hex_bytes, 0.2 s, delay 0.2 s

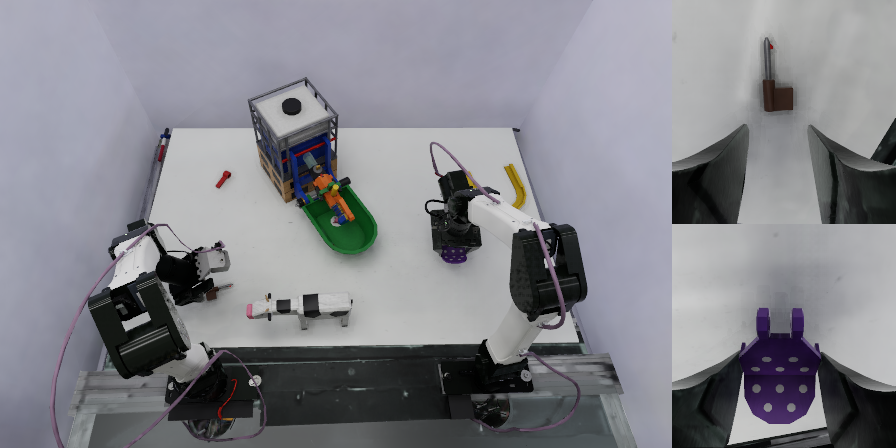R 326 937 494, 16 96 23, 99 -16 -2, 62. L -307 928 375, 47 87 15, 32 -1 -95, 49. Camera 981, 2 86 52, 100 -2 0

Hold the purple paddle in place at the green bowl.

8077DA7F579F95490CC4C800800800800800800768
